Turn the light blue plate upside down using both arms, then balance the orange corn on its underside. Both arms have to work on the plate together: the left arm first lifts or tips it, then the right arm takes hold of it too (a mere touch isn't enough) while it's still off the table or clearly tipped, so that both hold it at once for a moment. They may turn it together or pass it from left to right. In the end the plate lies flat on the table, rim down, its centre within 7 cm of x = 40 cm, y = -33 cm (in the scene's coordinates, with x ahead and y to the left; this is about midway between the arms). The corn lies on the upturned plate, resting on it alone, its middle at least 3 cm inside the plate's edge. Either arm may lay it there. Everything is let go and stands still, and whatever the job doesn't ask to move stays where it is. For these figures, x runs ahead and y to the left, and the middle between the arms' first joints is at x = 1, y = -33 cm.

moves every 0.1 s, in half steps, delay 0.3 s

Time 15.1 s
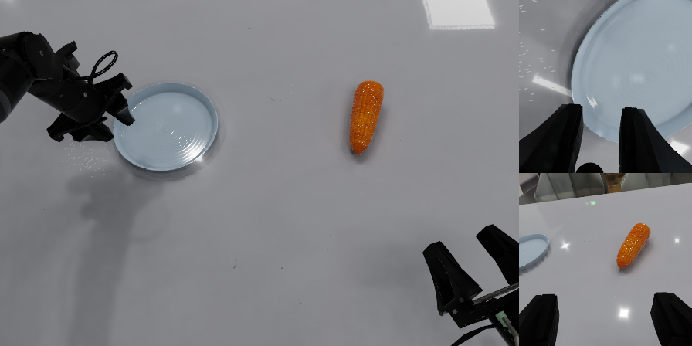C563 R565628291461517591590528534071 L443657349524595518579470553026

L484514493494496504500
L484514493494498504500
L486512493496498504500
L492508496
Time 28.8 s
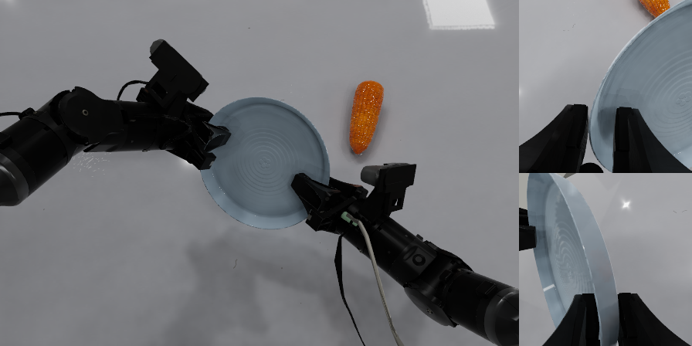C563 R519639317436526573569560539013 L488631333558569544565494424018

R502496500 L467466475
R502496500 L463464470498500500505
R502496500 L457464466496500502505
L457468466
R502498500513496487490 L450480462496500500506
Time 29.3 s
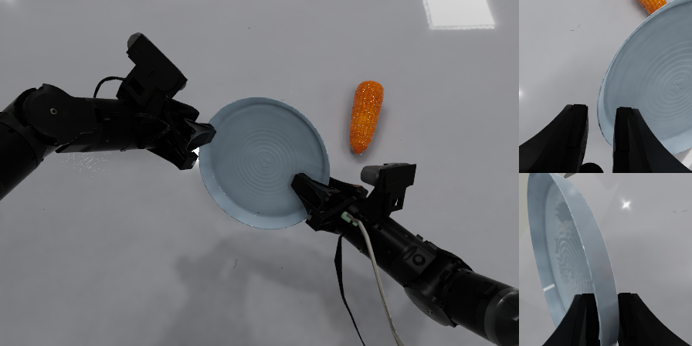C563 R519639317436526573569560539013 L483625330558568545565495424019

R502500500523494471490 L444496459496500500506
R502500500542488452490 L440512455496500498511
R502502500553484438490 L442518455498500498508
R500502500563480425490 L446522452498502494512
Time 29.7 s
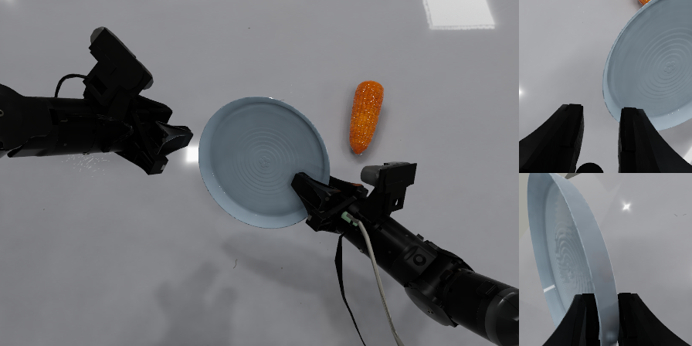C563 R519638317436525573570557542013 L475618324558568545565495424027

R500504500572478417490 L450522450500502494509
R500504500576476411490 L454524446502502492513
R500502500576476409490 L456524444502500490510
R500502500576476411490 L461524442505500488515
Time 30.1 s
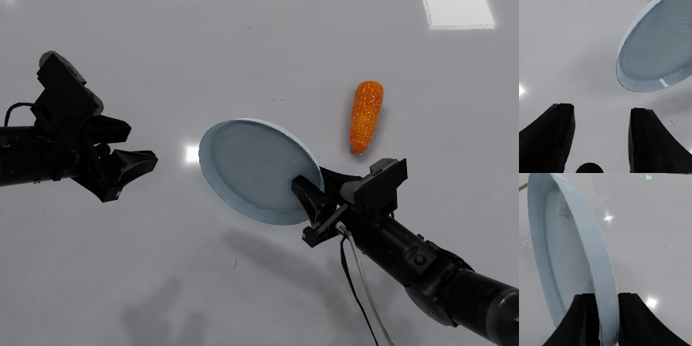C563 R519638317436525573577514563013 L464618317558566547566496425041

R500504500576476411490 L465524438507498486511
R500504500572476415490 L476524445507500486512
R500504500570478419490 L486522453507500486507
R502504500563480427490 L497518472501502488500
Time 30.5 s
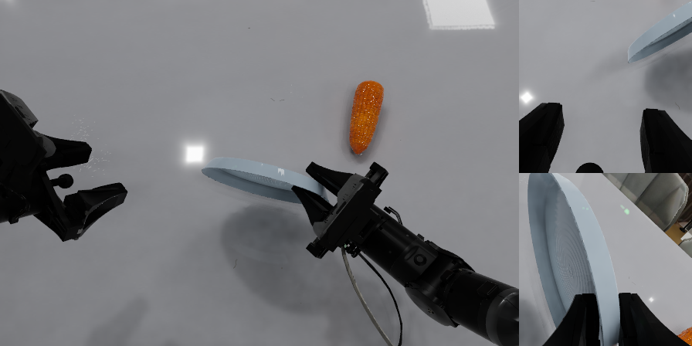C563 R519638317436525573556450566013 L454619308558561554568500427060

R502504500557482430490 L507514486495504488500
R490514508546490452490 L512512495491506488500
R479526513537496472490 L514514497489506487500
R465540518535500486490 L516516497488506489500
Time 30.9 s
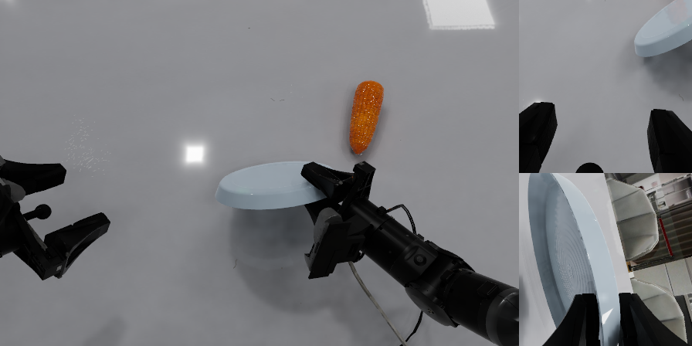C563 R519638317436525573515411543013 L450620301557556560570505429068

R457544522536502490490 L516516497488506489500
R463538518530502493490 L512516499488504489500
R471530515524502497490 L510512498492504492500
R484522507510502500514 L506508498494502496500
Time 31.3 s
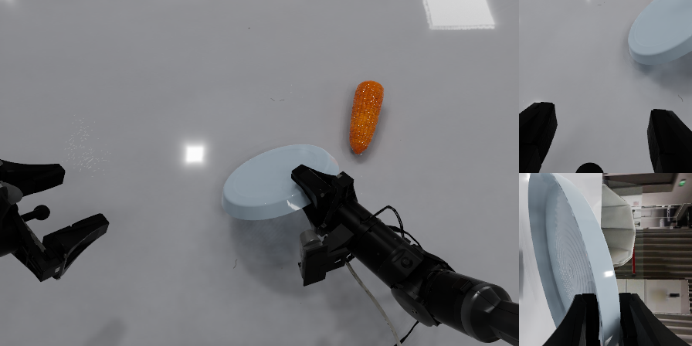C563 R516643318436520574495402521013 L450620301558555560570504428068

R492522502500502498508 L502504500
R498524496490502494529
R502526494484502489522
R504532490479502485530
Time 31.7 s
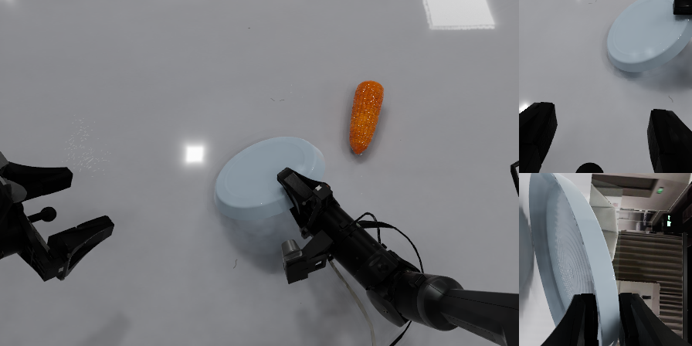C563 R512648320436512576491401508018 L451622300561555557569499427068

R505532488475502483519
R504538490469502481518
R502544492465500476510
R500548492463500474511
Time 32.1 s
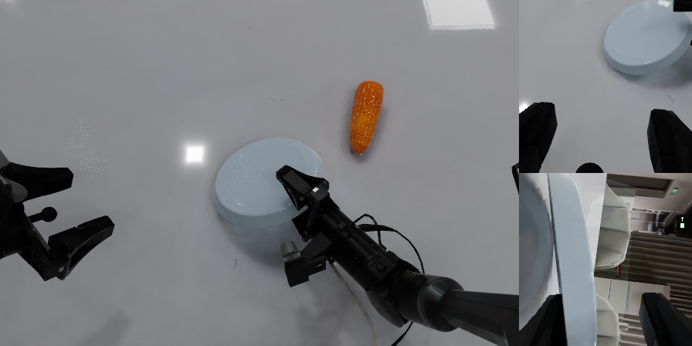C563 R513652320438520575485402514056 L451622300561555557569498427068

R504548492461502472507
R517542477461502472505
R532534463461502472500
R542526452459502470500
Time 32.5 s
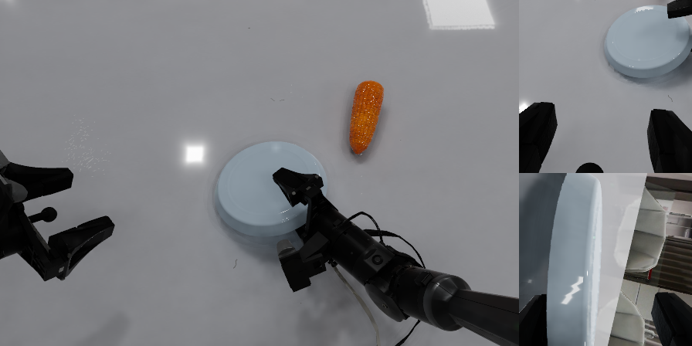C563 R513658318442540571473408530074 L451622300561555557569498427068

R547522444459502470500
R540502450461502472500
R534486459465504474500
R527478471469504479500
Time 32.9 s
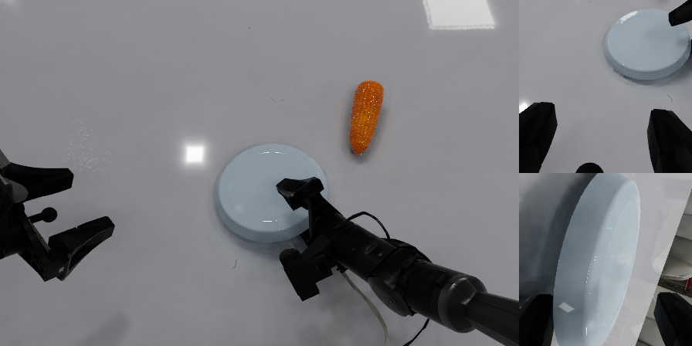C563 R518661313449560562460420545077 L451622300561555556569498427068

R525484475473504481500
R521500477479502483500
R517504479481502485500
R515504481481502487500
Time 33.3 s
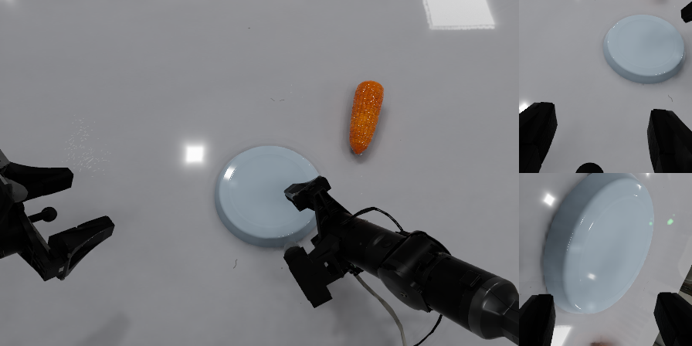C563 R521656309456572553453431555077 L451622300561555556569498427068

R515502481481502487500
R515502481482502489500
R515502481482504489500
R515502481482504489500
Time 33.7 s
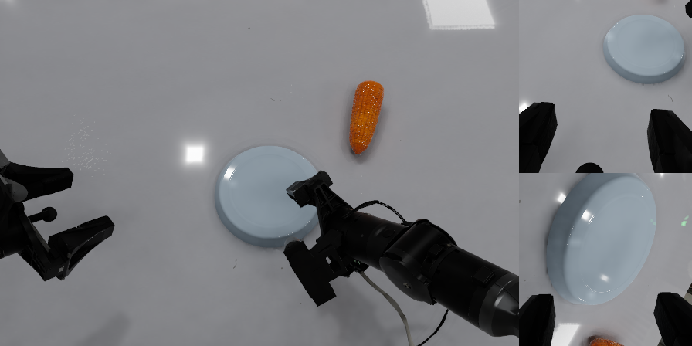C563 R522653308459576550450436558077 L451622300561555556569498427068

R515506483482504489500
R515512483484504489500
R515518483484504491500
R515520483486502491500
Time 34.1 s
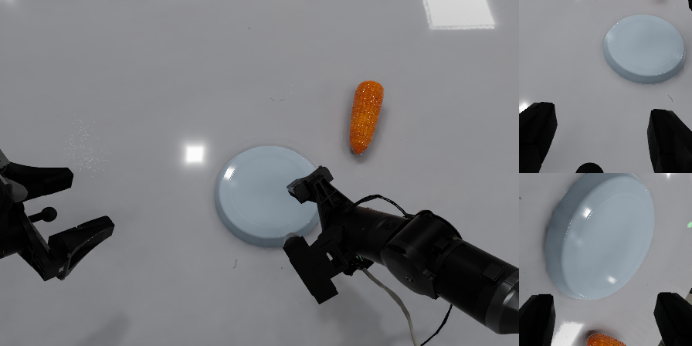C563 R522650307461579548449438559077 L451622300561555556569498427068

R515520485486502491500
R513518485486502493500
R511516486488502493500
R506514490492502496500
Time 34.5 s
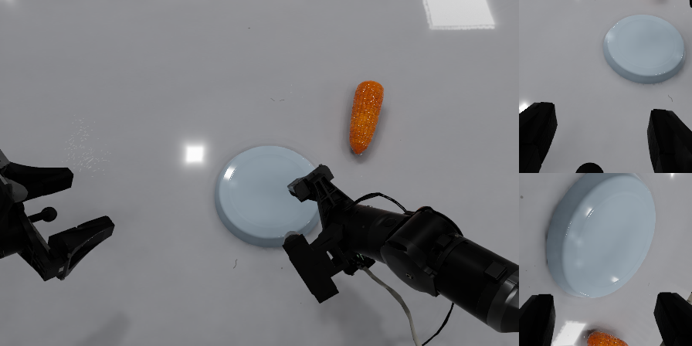C563 R523650307462580547448440561077 L451622300561555556569498427068

R504510494
R502506496
R500506498
R500506498
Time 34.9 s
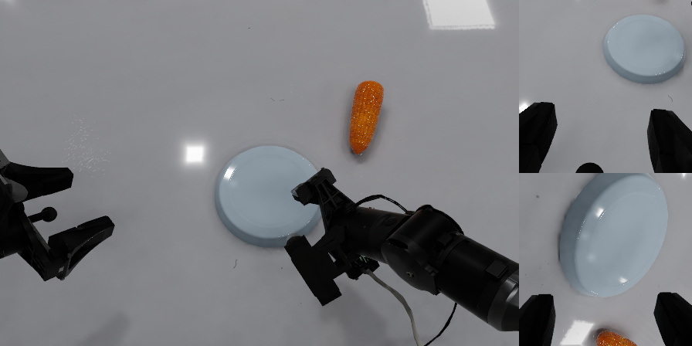C563 R524651306464582544447443563077 L451622300561555556569498427068

R500504498
hold
hold
R500502508496508502500
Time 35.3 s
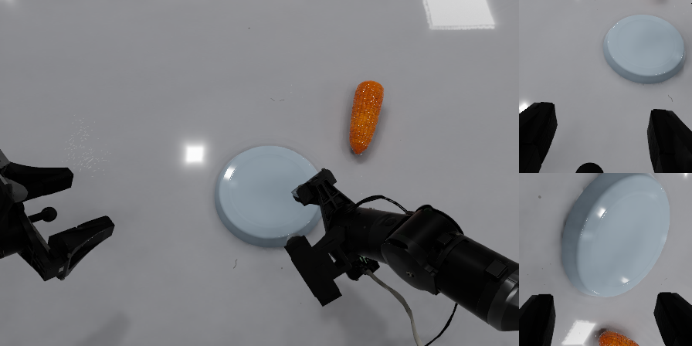C563 R524651305464583543447444564077 L451622300561555556569498427068

R499502516492518506500
R501498530488530509500
R504494540487538511500
R508492546485544513500
